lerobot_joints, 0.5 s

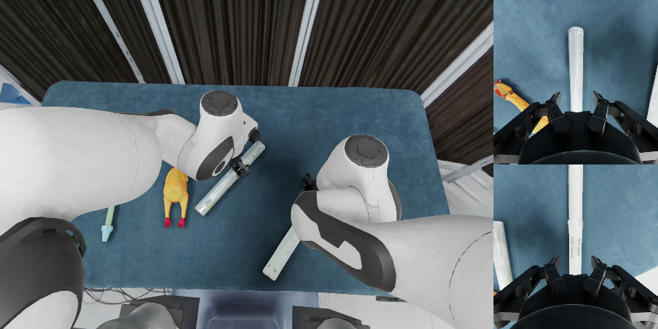R joints 16 -10 -7 -162 -3 153 -2, 363 -188 112, 1 0 -100, -52 -85 -1, 68. L joints 0 11 -21 -140 9 150 -37, 454 70 94, 1 1 -100, -59 -81 -1, 66. Camera 148 -12 850, 39 4 -92, 7 -100 -1
{"right_j1.pos": 16.0, "right_j2.pos": -10.0, "right_j3.pos": -6.7, "right_j4.pos": -162.3, "right_j5.pos": -2.8, "right_j6.pos": 153.0, "right_j7.pos": -2.0, "right_grip.pos": 80, "left_j1.pos": 0.2, "left_j2.pos": 10.8, "left_j3.pos": -21.1, "left_j4.pos": -139.8, "left_j5.pos": 8.9, "left_j6.pos": 150.0, "left_j7.pos": -37.4, "left_grip.pos": 77}

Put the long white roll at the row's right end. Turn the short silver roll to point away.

{"right_j1.pos": 16.1, "right_j2.pos": 6.5, "right_j3.pos": -4.9, "right_j4.pos": -161.3, "right_j5.pos": 2.5, "right_j6.pos": 167.9, "right_j7.pos": -4.7, "right_grip.pos": 80, "left_j1.pos": -2.9, "left_j2.pos": 20.2, "left_j3.pos": -16.8, "left_j4.pos": -138.8, "left_j5.pos": 15.3, "left_j6.pos": 157.5, "left_j7.pos": -41.9, "left_grip.pos": 77}
